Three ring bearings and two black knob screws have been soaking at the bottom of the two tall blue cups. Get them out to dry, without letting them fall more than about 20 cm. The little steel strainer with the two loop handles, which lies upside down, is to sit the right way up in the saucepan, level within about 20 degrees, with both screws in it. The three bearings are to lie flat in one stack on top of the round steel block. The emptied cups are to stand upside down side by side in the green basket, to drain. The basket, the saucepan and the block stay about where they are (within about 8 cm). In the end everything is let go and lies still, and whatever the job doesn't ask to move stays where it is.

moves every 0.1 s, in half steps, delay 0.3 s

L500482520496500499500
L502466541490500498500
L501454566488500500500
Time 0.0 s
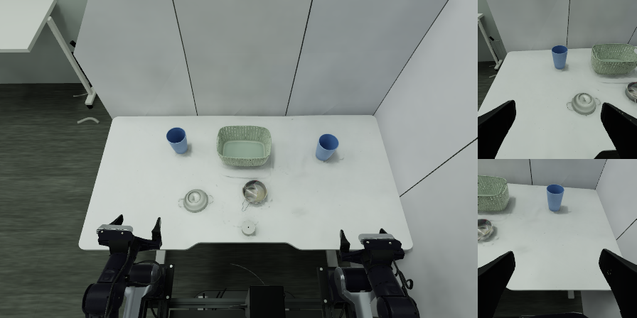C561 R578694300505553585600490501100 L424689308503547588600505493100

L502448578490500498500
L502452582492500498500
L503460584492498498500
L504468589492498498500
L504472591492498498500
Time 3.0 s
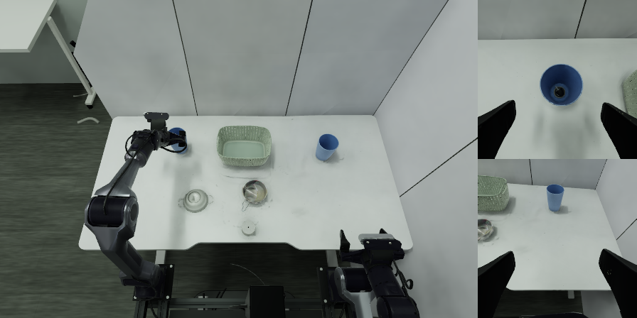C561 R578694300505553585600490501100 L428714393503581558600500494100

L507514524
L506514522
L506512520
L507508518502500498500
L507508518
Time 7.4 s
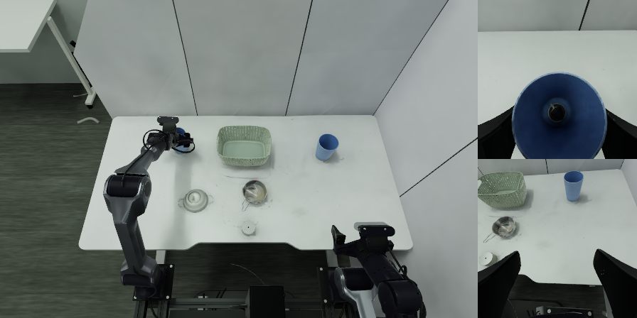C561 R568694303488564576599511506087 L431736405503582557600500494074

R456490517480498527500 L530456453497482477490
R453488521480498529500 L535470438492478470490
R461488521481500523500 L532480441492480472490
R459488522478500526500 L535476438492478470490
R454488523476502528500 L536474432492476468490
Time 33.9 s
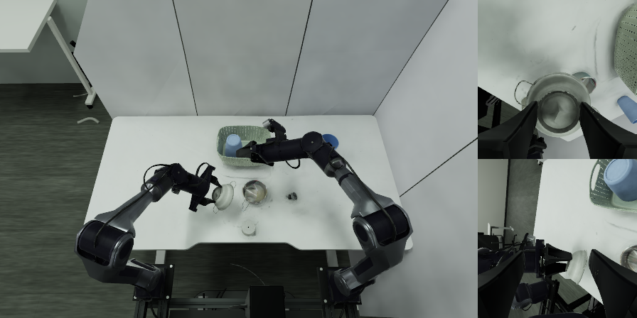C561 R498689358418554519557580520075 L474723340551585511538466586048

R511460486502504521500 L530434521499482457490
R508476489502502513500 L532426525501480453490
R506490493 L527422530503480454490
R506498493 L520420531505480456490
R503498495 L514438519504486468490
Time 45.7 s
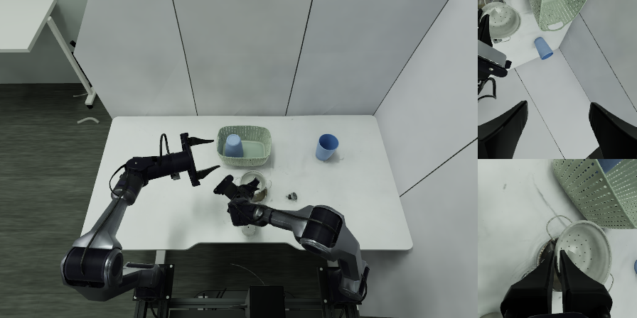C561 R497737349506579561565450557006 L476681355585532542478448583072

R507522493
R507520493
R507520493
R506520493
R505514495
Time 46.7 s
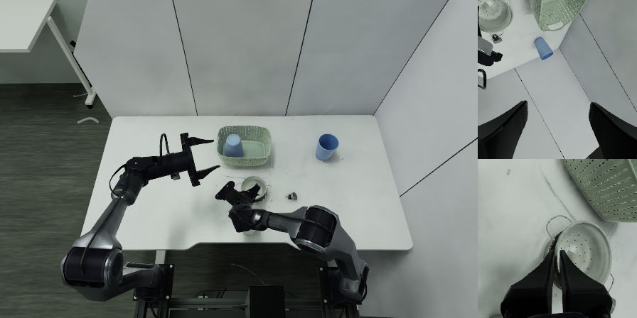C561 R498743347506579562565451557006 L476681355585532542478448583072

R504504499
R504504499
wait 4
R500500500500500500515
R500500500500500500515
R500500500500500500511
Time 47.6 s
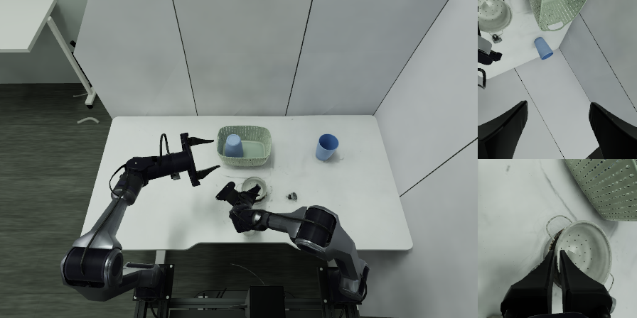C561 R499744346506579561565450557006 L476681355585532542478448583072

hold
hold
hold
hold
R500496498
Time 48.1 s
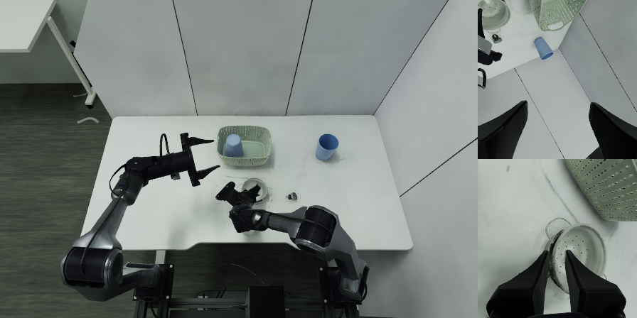C561 R499744346506579561565450557019 L476681355585532542478448583072

R501490496
R508470491498502500500
R515448487496504501500
R538444504489512502500
R559452522485518503500
R563466531485518503500
R569470541484520507500
R571472543485520511500
R572472547485520513500
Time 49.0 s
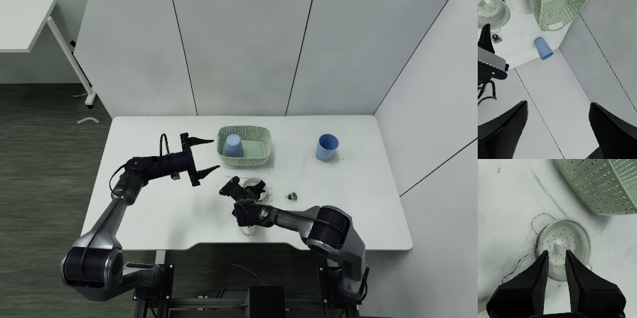C561 R504737347508582557568454557019 L476681355585532542478448583072

R547478532490514510500
R545478530491512513500
R550470535492512517500
R560464545492516521500
R544470534494512517500
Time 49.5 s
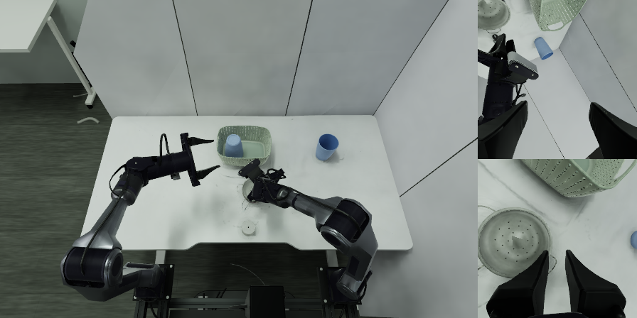C561 R518734355512588547577462551019 L476681355585532542478448583072

R543468531496510518500
R546462536500510520500
R557456542501512523500
R542464533502510519500
R542462533504510519500
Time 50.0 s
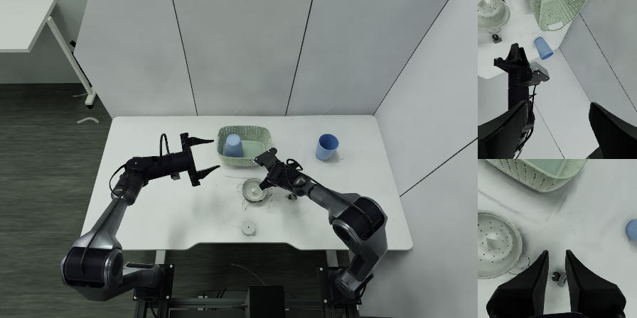C561 R529730360509591540585472545019 L476681355585532542478448583072

R548456534506510520500
R561448541510512522500
R542456533509508516500
R543462537509508516500
R550466545511510517500
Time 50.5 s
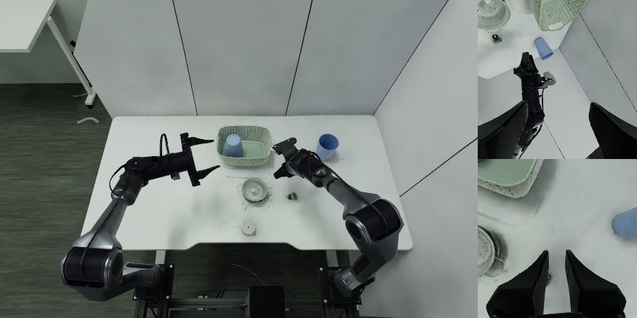C561 R541725366503592539591482538019 L476681355585532542478448583072

R559464549512512519500
R564470556513514517500
R565480560511512515500
R567488563509512514500
R544496546506508509500
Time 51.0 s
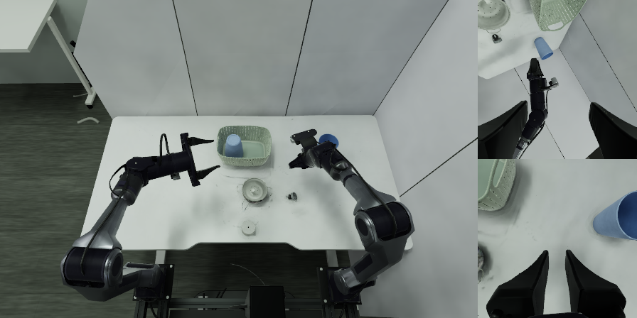C561 R553722372498591541595489530019 L476681355585532542478448583072

R546498542506508509500
R550498543509508508500
R556498546509510508500
R552498543509510508500
R532494533507506506500
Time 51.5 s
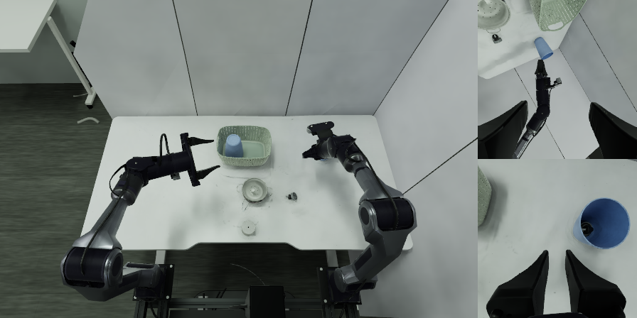C561 R565722380495590543597495522019 L476681355585532542478448583072

R527492528509504506500
R525490526509504506500
R525490526509504504500
R523490525507504504500
R522490523507504504500
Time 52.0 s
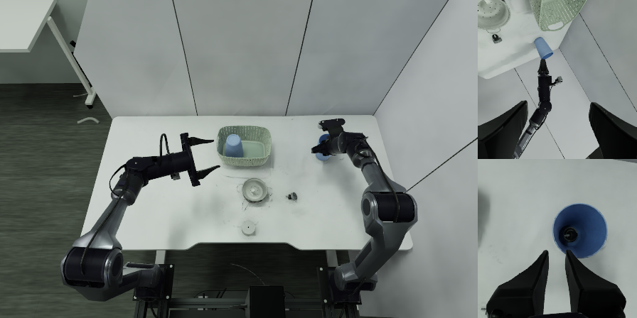C561 R573724385494589545598498517019 L476681355585532542478448583072

R520490522507504504500
R520490521507504504500
R518490520507504504500
R516490520507504504500
R510488518508502502500
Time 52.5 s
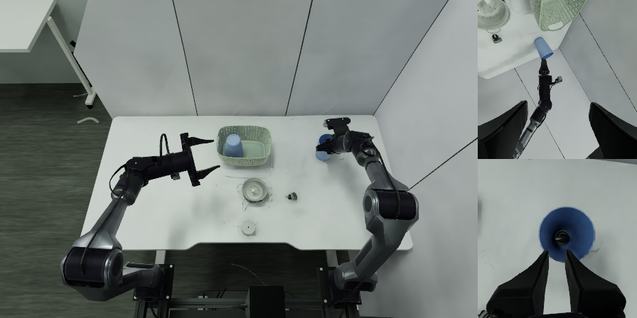C561 R577724387494589546599499515019 L476681355585532542478448583072

R507488516506502501500
R505486515506500501500
R503488513506500501500
R504488511
R504490511
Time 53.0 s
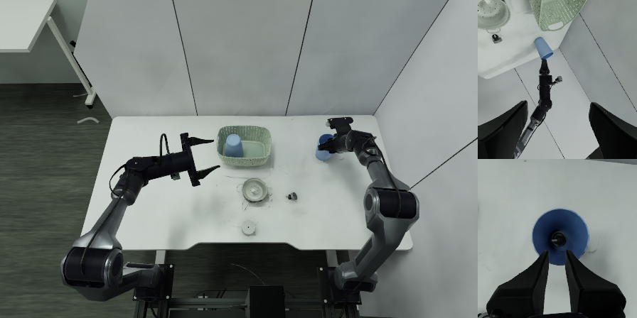C561 R579725388494588547599500514019 L476681355585532542478448583072

R504490511
R502494509
R501496504
hold
hold
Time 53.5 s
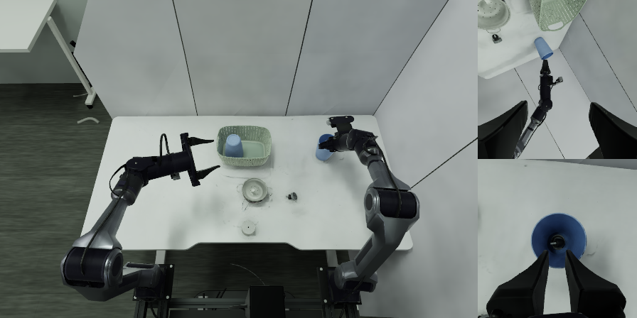C561 R580723389494587548599500514019 L476681355585532542478448583072

hold
R500500500500502500540
R500500500500502500540
R500500500500500500540
R500500500500500500540
R498500500500500500534
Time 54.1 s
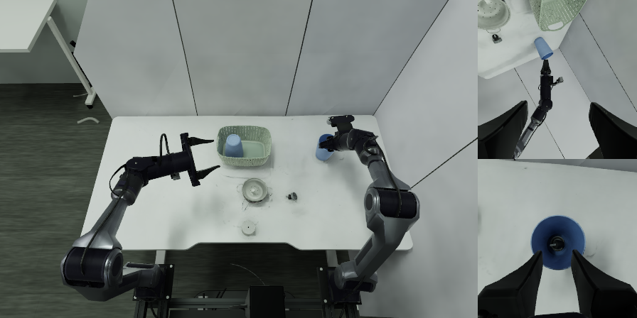C561 R580723390493587549599500514043 L476681355585532542478448583072

R498500500500500500517
R500500500500500500505
hold
hold
hold
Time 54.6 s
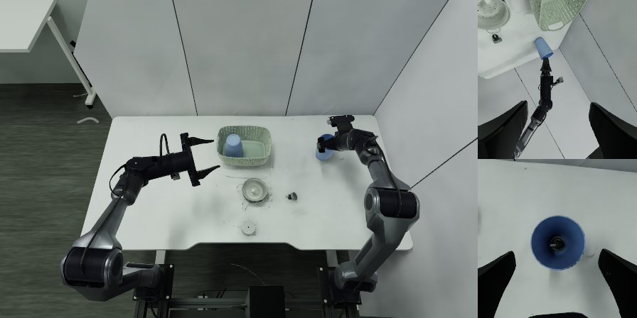C561 R580723390494587549599500514099 L476681355585532542478448583072

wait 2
R500506502
R499510506
R499528516
R498540522
R497544524
R496532520
R497524516
R497520514
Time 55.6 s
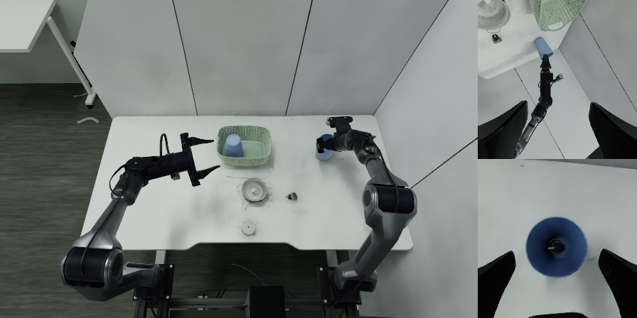C561 R580727392494587549599500513099 L476681355585532542478448583072

R496520511
R496518509
R496516509
R496516507
R496516507
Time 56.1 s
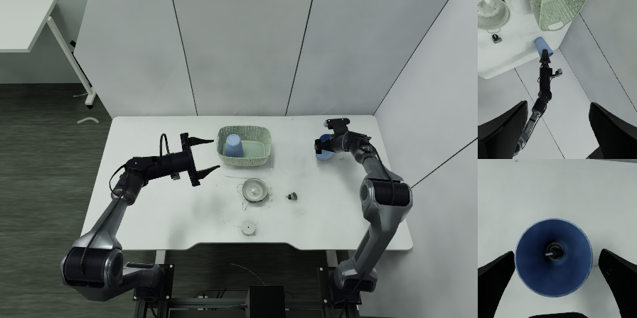C561 R580734394494587548599500513099 L476681355585532542478448583072

R494512507
R495506505
R495502503
R497500504
R497498504
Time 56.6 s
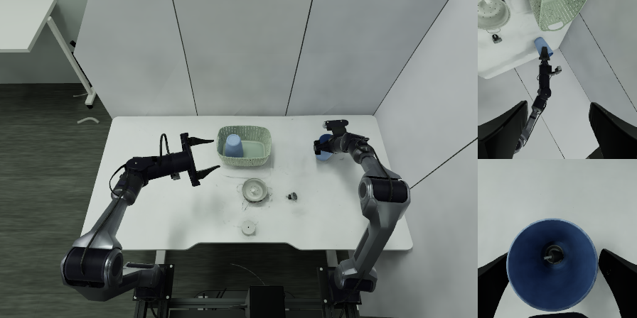C561 R580737395494587549599500513099 L476681355585532542478448583072

hold
hold
hold
hold
R498500500500500500460 L508514510490502498515
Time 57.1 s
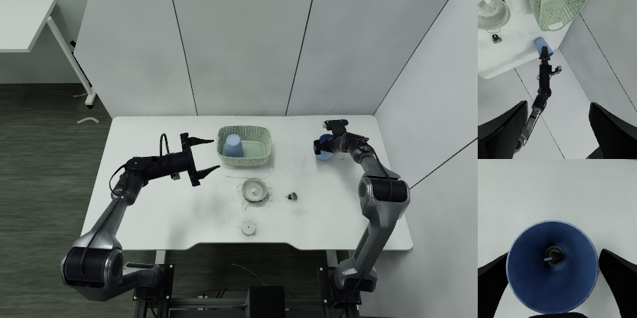C561 R580737396494587549599500513099 L476681355585532542478448583072

R498500500500500500460 L517528518480504496514
R498502500500500500460 L525550528467506493507
R498500500500500500460 L535566530455508491500
R496486497500500500460 L539578528451508490500
R495472497500500502460 L541580527449508491500
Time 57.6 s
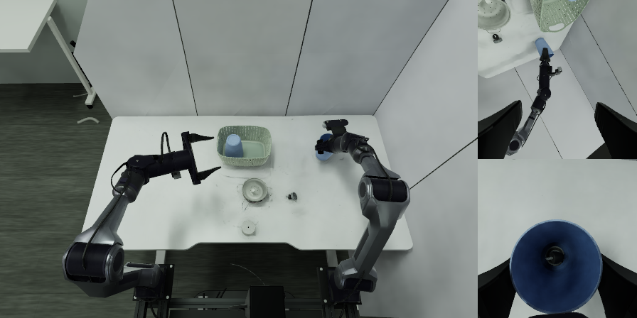C561 R580737396494587549599500513075 L476682356585532541478450584085

R475456483496502509490 L537574520455508493500
R453442470494504519490 L534566515460508494500
R460446475496504518490 L524544505474506497500
R449460469496506522490 L515524499484504497500
R439474459492508527490 L509510498492502498500
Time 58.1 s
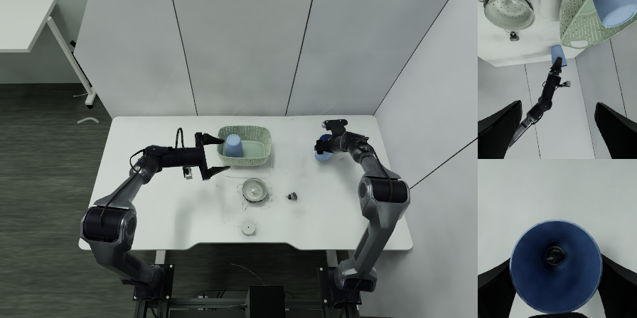C561 R578735394492588547599502513075 L483698363589538526480481596085

R432480451492510531490 L507504497
R425478446489508532490 L505504497
R425474446489508532490 L505506497
R427474446489508532490 L505506497
R428472444489508534490 L502504498
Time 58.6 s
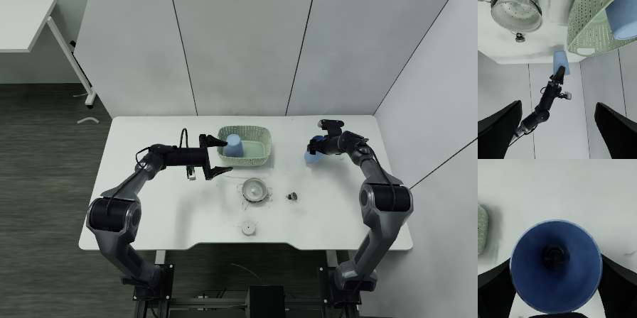C561 R567730388480587544598519508075 L485701364589539522481489598085

R426472442489508534490
R432472445489508532490
R430470445487508534490
R428466444486508536490
R435468450487506534490
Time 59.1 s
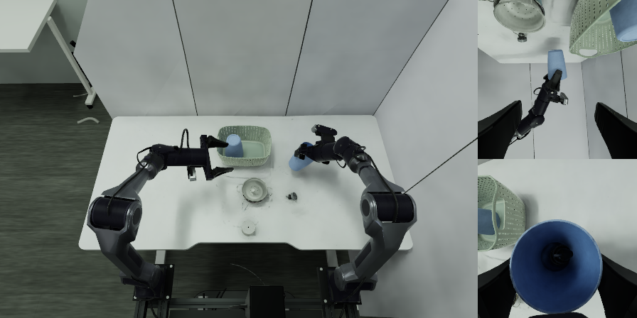C561 R553726378464584540592539501075 L485702363590539521482490598085

R426464460488506536490
R421462469488508540490
R435468477489504532490
R432464482489504534490
R427458487488506538490
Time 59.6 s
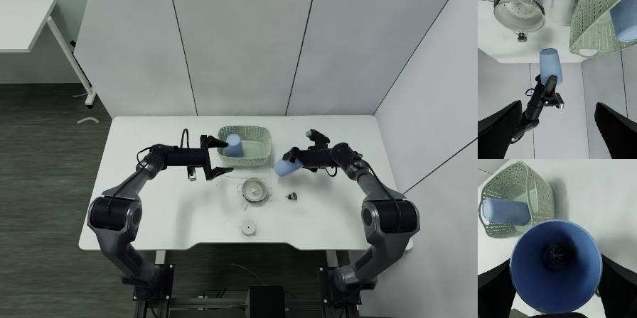C561 R539721371448577537581558492075 L485702363590539521482490598085

R441464490489504532490
R435460491486504536490
R432460492486504538490
R442464494489504534490
R446460495489502532490
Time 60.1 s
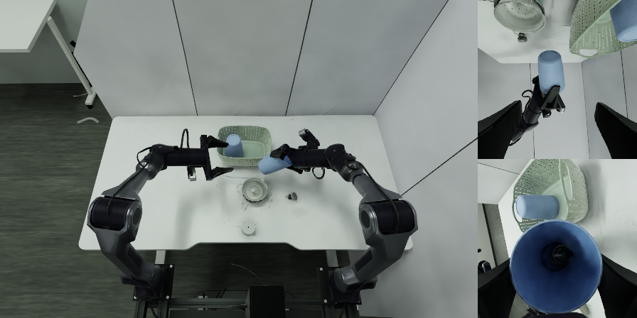C561 R527716369434567535566573484075 L485702363590539521482490598085

R452460496492502531490
R454462495492500529490
R458464495492500527490
R471472494496498520490
R475474495497498516490
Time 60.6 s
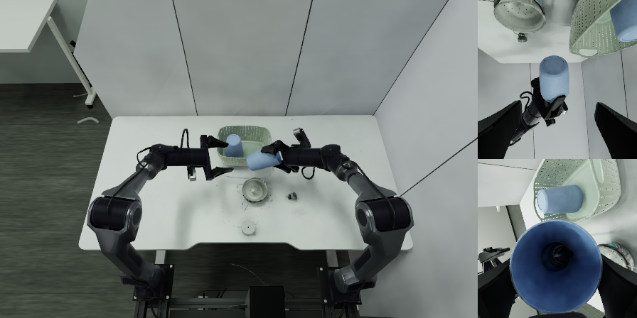C561 R517710370424555535550583476075 L485702363590539521482490598085

R476474495497498516490
R475474495497498516490
R475474493497498516490
R477472493497498516490
R477472493497496516490
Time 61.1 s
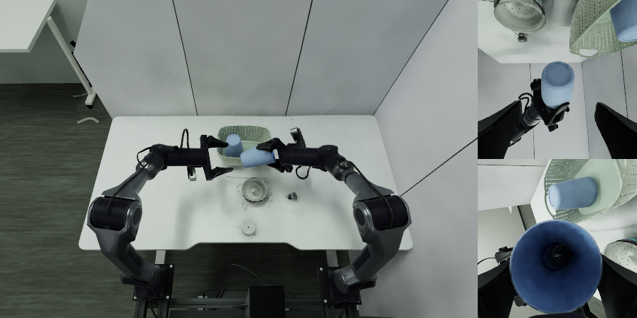C561 R513708370420549535541587472075 L485702363590539521482490598085

R481476494497496514490
R485480493498496512490
R489482494498496510490
R489484492500496508490
R491484492501496506490
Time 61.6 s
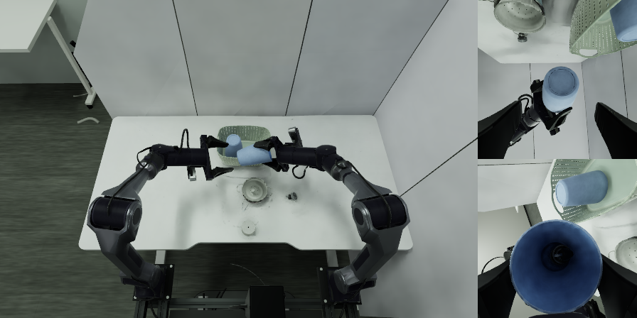C561 R510705371418545535536589470075 L485702363590539521482490598085

R491484492501496506490
R493488493501496504490
R495490495
R496492497
R498494500
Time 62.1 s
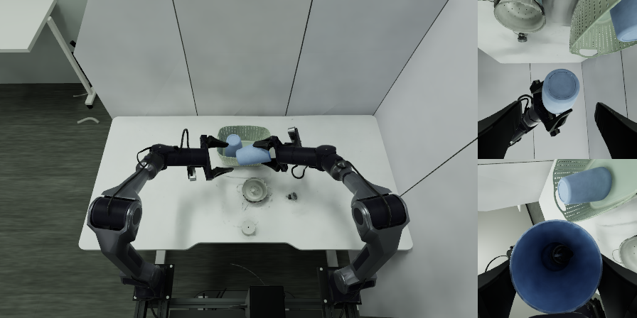C561 R509705370417543535534589470075 L485702363590539521482490598085

R500496500
R500494500
R500496500
R502496500
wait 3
L521508506
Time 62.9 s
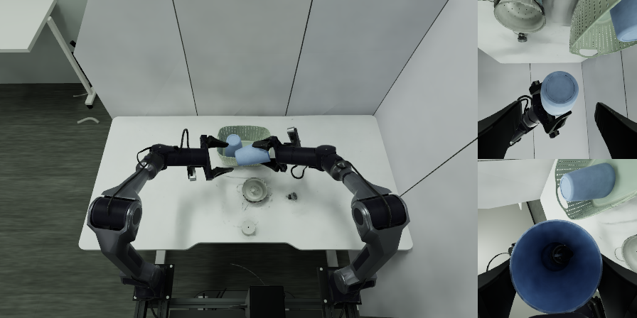C561 R508704370416542534533590470075 L485702363590539521482490598085

L538514512
L546518516
L531512517
L525508515
L523508515
L524508513
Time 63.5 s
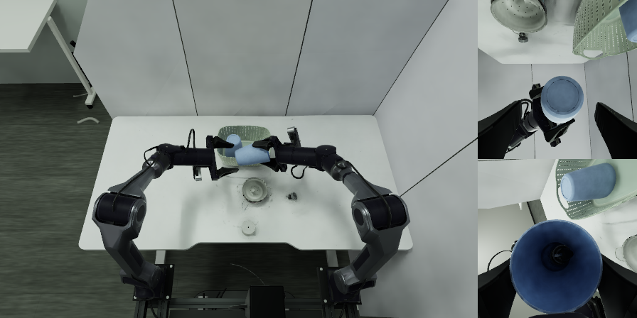C561 R508704370416542534533590470075 L491704364590539518483492598085

L522508513
L520506512
L518506510
L518506510
L518506510502498498500
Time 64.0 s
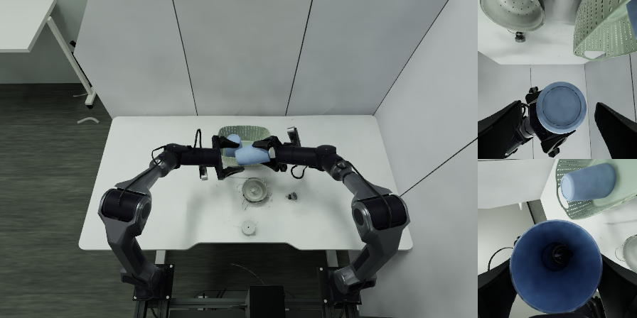C561 R508704370416542534533590470074 L495706365590539519483492598085

L512504511
L506500509
L503498507
L503498505
L501498504
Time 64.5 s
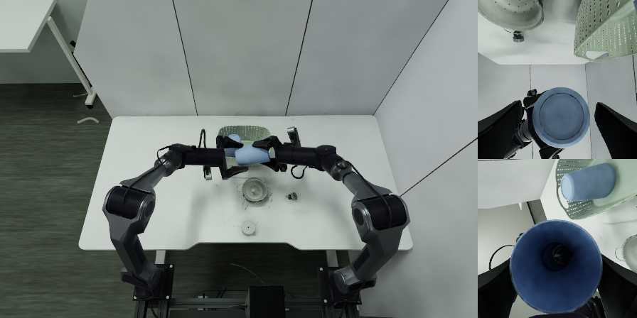C561 R508704370416542534533590470074 L498708366590539518483492598085

L501498504
L501498504
hold
hold
L500500500502500500460
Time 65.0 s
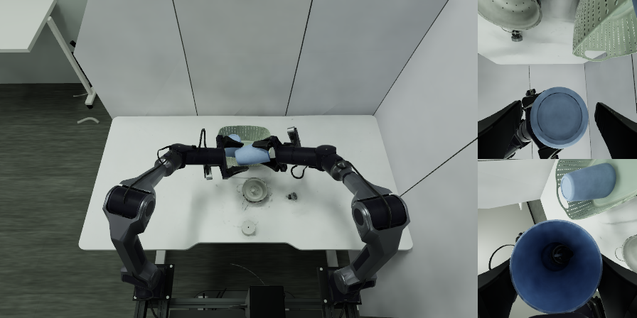C561 R508704370416542534533590470074 L498708367590539519483491598085

L500500500502500500460
L500500500500500500460
L498500500500500500460
L498500500500500500460
L500500500500500500460
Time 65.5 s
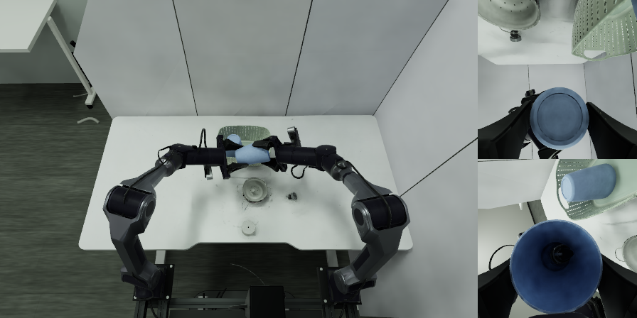C561 R508703370416542534533590471075 L498708367590539520482491598061

hold
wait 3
R500500498498500502526
R502498498498500502526
R527488487498500500522
R553482480
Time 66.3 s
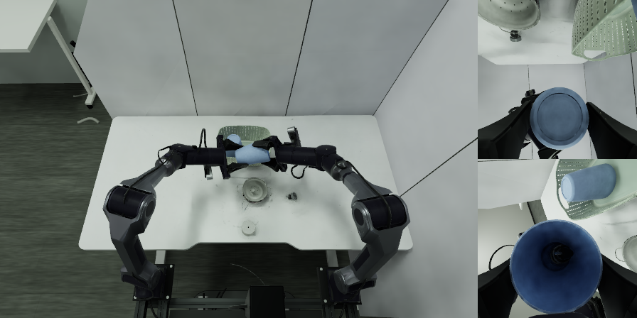C561 R508703370416542534533590471075 L498708367590539520482491598061

R563498462492498488500 L488500498
R558522445486494481500 L476504497502500502490
R538548436479490473500 L454520497507500506490
R525562438478490469500 L438532495513502509490
R517566446478492469500 L432534492516504510490
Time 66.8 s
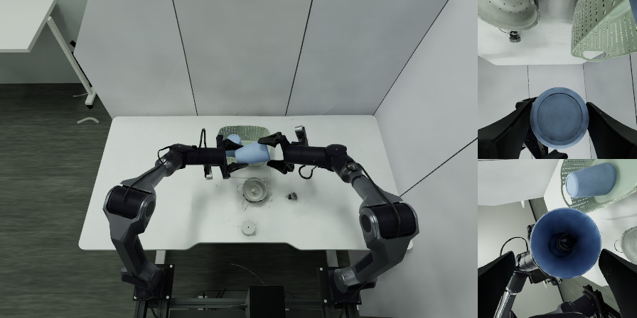C561 R514698366415542532533590471099 L498708367590539520482491598061

R516564450480494469500 L433538488518506510490
R516560454482494468500 L434540484520506510490
R519560457484496468500 L434542482520508512490
R519550469489498473500 L450530486516506510490
R524548472491500474500 L451530482515508507490
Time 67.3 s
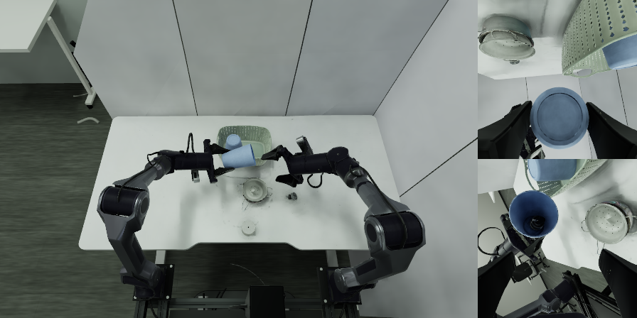C561 R518706354422559520550578463099 L485717367587544525481482597061

R528548473494500470500 L446536475517508508490
R531552470492500468500 L439544469518508510490
R527544479495500473500 L452536474513508509490
R530542482495502473500 L453534468513508507490
R534542483498502469500 L451536461515508507490
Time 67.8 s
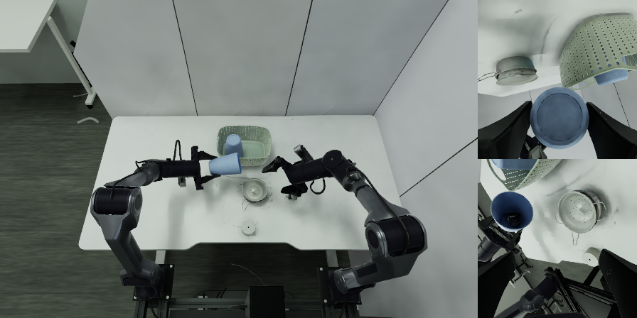C561 R521712346432573511564565460099 L472725365583547528486469594061

R539544479499502467500 L445544452519510508490
R533538486500502471500 L457534463515510505490
R537538489500502469500 L460532457515510507490
R542540492503502468500 L459532449517510508490
R544542493503502466500 L459534443519510508490
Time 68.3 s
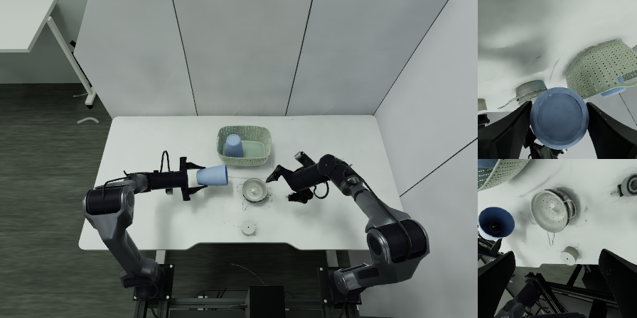C561 R527718341447584507575551458099 L460733359580551531491458590061

R549558502500502459500 L473532452515510515490
R551574512498502453500 L489530463510508522490
R550588523496502450500 L499522477505506526490
R548594532496500452500 L498512489503504527490
R534572532499498465500 L499504496502502519490
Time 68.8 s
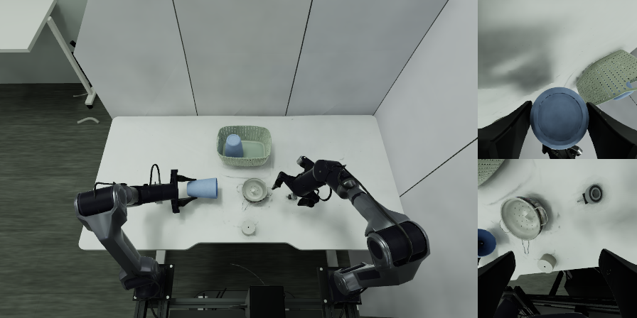C561 R534724338466594506585533458099 L452740351577555534499449586061

R528566530501498467500 L493496494500500518490
R526566532503496468500 L487492493498502520490
R519552526503498476500 L484488490498502522490
R510532518503496486500 L481488492497502524490
R503518513503498495500 L476486497499502524490
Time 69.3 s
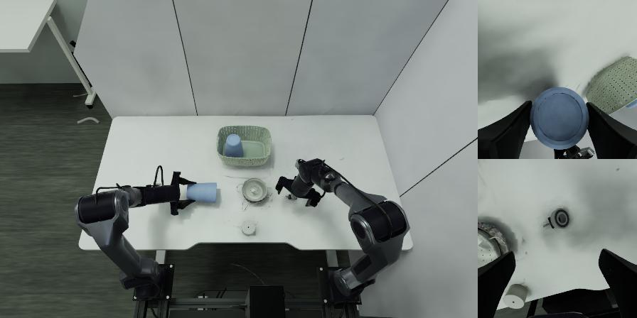C561 R542738341494600501590506458099 L450742350567566534509447584061

R498514510 L473486501501502525490
R498514508 L471486500501500523490
R501514506 L471486500501500523490
R501512506 L471486502501500525490
R499508504 L471484502501500527490
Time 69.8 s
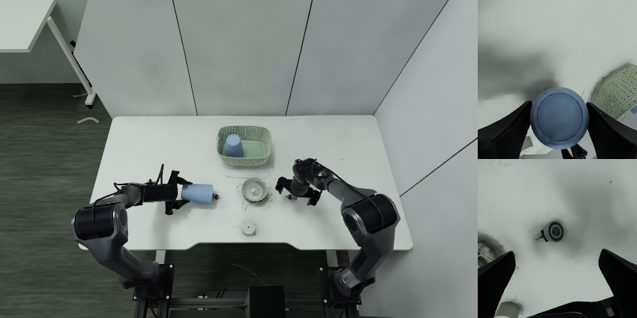C561 R544742343501600501591500458099 L446740348557575533517450585061

R500504500 L473482503500500531490
L475480503499500535490
L479466504501500535490
L480458506503500533490
L484464507503498525490
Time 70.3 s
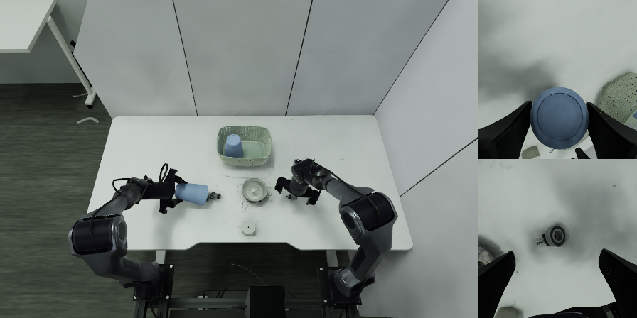C561 R544744344502600502591499459099 L441738348545583533525453585061

L489466506502498519490
L491468504502498513490
L495470503502500511490
L496474501502500509490
L496476501502500509490
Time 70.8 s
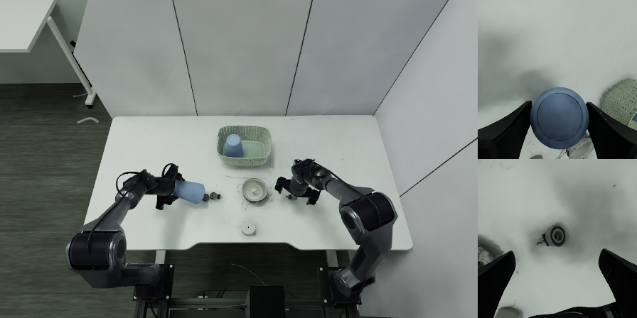C561 R544744344502600502591499459099 L438731349527590533534459585061

L495476503503500507490
L495476503503500507490
L497476504503500507490
L497482504501500506490
L497488504
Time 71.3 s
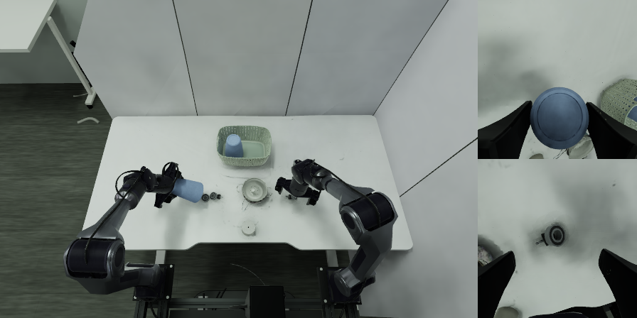C561 R544744344502600502591499459099 L438727348523592533536461585061

L498492502
L498494502
L497494504
L497494504
L498496502
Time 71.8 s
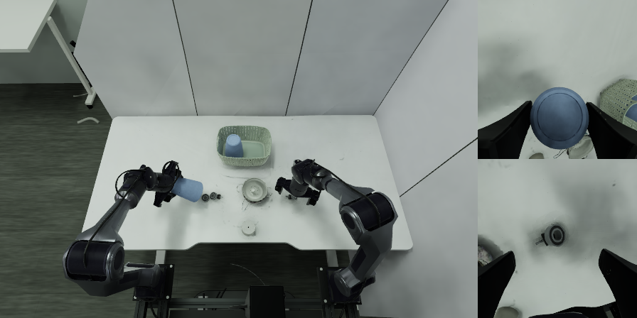C561 R544744344502600502591499459099 L438725348522592532537462585061

L500498500
hold
hold
hold
R500500500500500500460 L506478522508506500490
